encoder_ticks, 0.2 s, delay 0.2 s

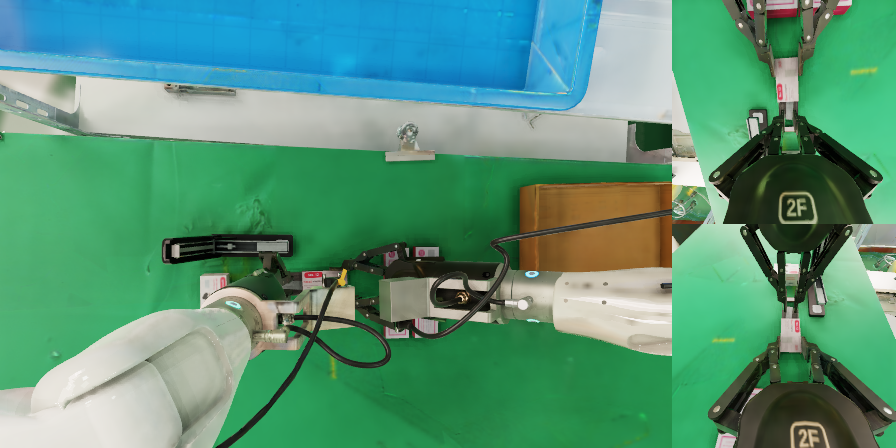R joints 83 -61 -76 21 -46 -77 -33, 372 -73 17, -1 76 -65, 100 1 1, 36. L joints -106 80 93 -74 101 72 -64, 371 6 22, 0 -18 -98, -100 1 -1, 14. Camera 467 -11 679, -1 -9 -100, -2 -100 9
2996,1354,1187,2285,1529,1173,1672,36,848,2956,3102,1201,3193,2869,1324,14

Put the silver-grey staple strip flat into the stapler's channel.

2996,1354,1187,2285,1529,1173,1672,34,849,2947,3100,1195,3194,2870,1326,15
